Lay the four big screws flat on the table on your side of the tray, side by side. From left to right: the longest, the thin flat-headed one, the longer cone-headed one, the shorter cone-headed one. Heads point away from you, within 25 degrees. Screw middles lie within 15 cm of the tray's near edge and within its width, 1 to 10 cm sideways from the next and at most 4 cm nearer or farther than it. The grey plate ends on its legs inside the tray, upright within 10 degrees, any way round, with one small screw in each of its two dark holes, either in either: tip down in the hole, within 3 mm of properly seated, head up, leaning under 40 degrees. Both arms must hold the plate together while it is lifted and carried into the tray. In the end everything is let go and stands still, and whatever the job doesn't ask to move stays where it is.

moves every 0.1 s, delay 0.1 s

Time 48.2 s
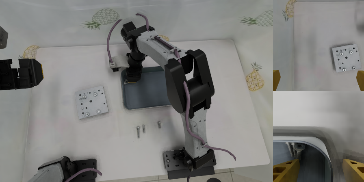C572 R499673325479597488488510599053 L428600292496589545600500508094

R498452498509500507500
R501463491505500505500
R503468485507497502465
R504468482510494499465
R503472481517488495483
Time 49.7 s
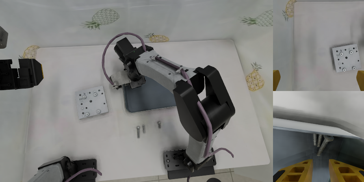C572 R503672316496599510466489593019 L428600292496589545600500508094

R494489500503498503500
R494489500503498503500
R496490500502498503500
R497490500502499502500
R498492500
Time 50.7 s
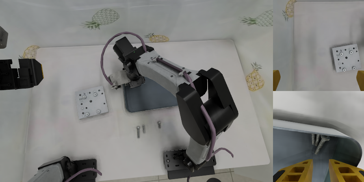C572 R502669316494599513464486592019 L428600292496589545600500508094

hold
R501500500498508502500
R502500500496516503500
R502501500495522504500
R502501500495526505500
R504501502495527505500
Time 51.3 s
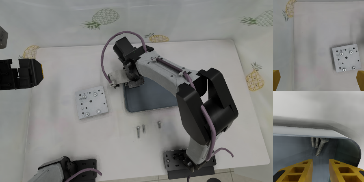C572 R501669315492599512478487597019 L428600292496589545600500508094

R506502502494528504500
R507502502495521503500
R505501503496514501500
R505501502497509500500
R504501503498506500500
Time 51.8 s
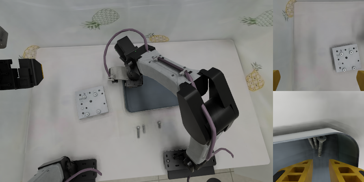C572 R501669315491599510498490599019 L428600292496589545600500508094

R503501505499505500500
R503501505499504500500
R503501505
R501501504
R500502502
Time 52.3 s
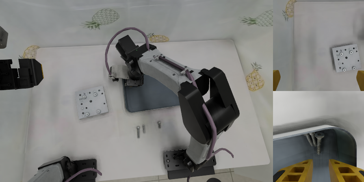C572 R502669316491599510502491600019 L428600292496589545600500508094

R500503500
R500504499
R501504499
R500503499
hold
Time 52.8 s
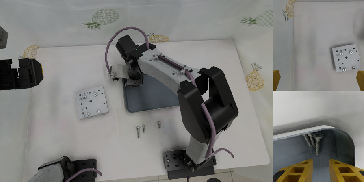C572 R502669316491599509503491600019 L428600292496589545600500508094

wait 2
R500506498500497498500
R499510496499495496500
R499511494499494495500
R499510496500494495500
R499508498500495496500
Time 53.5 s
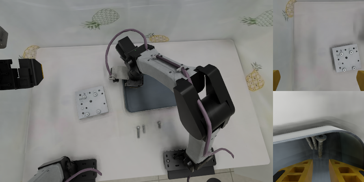C572 R503673315494600506502494600019 L428600292496589545600500508094

R499507499500496496500
R499507499500496496500
R499507500501496497500
R498506500501497497500
R499504499501497497500
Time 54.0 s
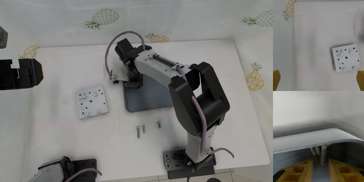C572 R503675315495600504501496600019 L428600292496589545600500508094

R499504499501497497500
R499504499501497497500
R499504498501497497500
R499504498501497497500
R500504498500497498500
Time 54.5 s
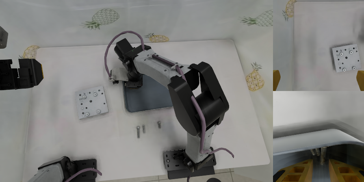C572 R503675315497600505500495600019 L428600292496589545600500508094

R500504498
R500504498
R500504498
R500504498
R500504498
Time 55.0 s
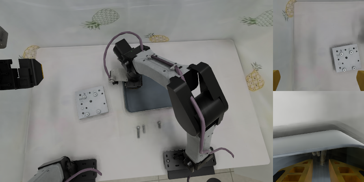C572 R503675315498600505498495600019 L428600292496589545600500508094

R500504498
R500504498
R500504498499500500482
R501504498499500500482
R501504500500501500495
R502504499
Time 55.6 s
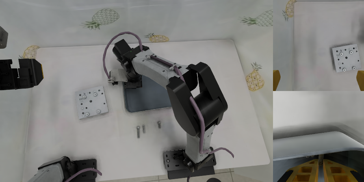C572 R502675315498600505497495600005 L428600292496589545600500508094

R502504499
R502504499
R502504499
R502504499
R502504499
R502504499
R502504499
R502504498
R502504498
R502504498
R502504498
R502504498
R502504498
R506497499500501500497
R510490499501502501497
R514476499504504503497
R518461500507505505497
R520450497509509506497
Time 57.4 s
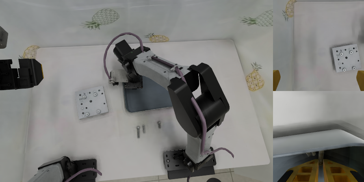C572 R504675314498600505498495600005 L428600292496589545600500508094

R517440496511513508497
R515448482507522506497
R516461471503530505497
R515473462499535503497
R513476459499537503497
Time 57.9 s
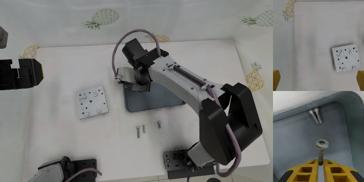C572 R511662305496599511522490597004 L428600292496589545600500508094

R511476459500538504497
R511476460500539504497
R511477460500540504497
R511479460499540504497
R512480459499541504497
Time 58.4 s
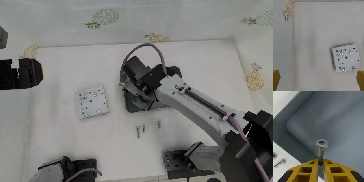C572 R514657287499600506560495580004 L428600292496589545600500508094

R511480459500541504497
R510483460499541504497
R510485462499541504497
R510496465499539504497
R509505467500536504497
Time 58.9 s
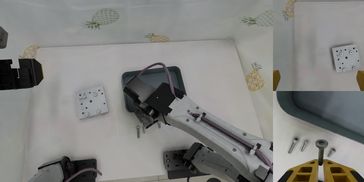C572 R519655271502600503588497547004 L428600292496589545600500508094

R509519473500532504497
R506529478501529504497
R505533483501525504497
R505533486500522503497
R503526492500516503497
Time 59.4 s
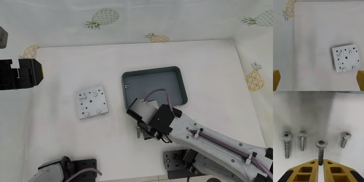C572 R522669262502600502598498518004 L428600292496589545600500508094

R502520495500511502497
R501512497500506502497
R500508498501504502497
R499502499501503502497
R500501499501502502497
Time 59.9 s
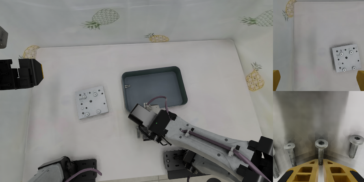C572 R523676261502600501599498510004 L428600292496589545600500508094

hold
R501500498
R501500498
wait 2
R501500498
R501500498
R501500498
hold
R501500498
R501500498
R500500498501502502514
R500499499501502503513
R496492501503502506510
R491485503506502510500
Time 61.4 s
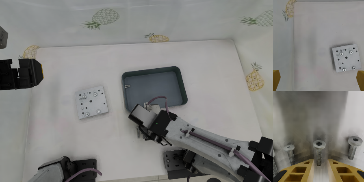C572 R523676261502600503600498510016 L428600292496589545600500508094

R494465505503502507500
R497446507500502503500
R492443517499506503510
R485449527501511506510
R485466531501519507505
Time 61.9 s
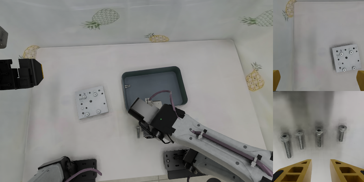C572 R522663263502600500600498506023 L428600292496589545600500508094

R486480531499526507500
R485488533498532508500
R483491534498534509500
R480491537500536510500
R480491538500536510500
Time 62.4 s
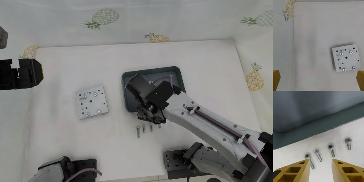C572 R517660276498600497597501474026 L428600292496589545600500508094

R480490539500537510500
R480490539499537510500
R480489539499538510500
R481489540499538510500
R481489541499538510500
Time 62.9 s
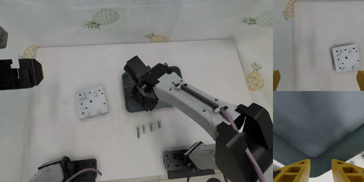C572 R509662291488599497573507432026 L428600292496589545600500508094

R481489541499538510500
R481490541499538510500
R482490541498539509500
R485497536497535507500
R487504531497530506500
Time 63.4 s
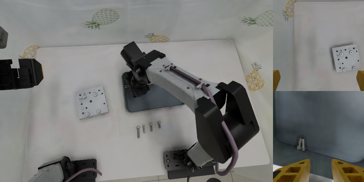C572 R501665306481598501537508408026 L428600292496589545600500508094

R491508520497521503500
R495508513496513501500
R496498510499508502500
R497490510501505503500
R497484510503504503500
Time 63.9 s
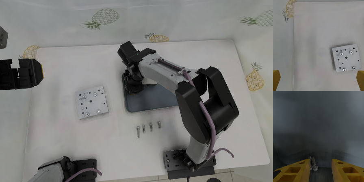C572 R500673308483598497524501403026 L428600292496589545600500508094

R497484510503504503500
R498485510503504503500
R498485509503503503500
R499487507503503503500
R500489505502502502500
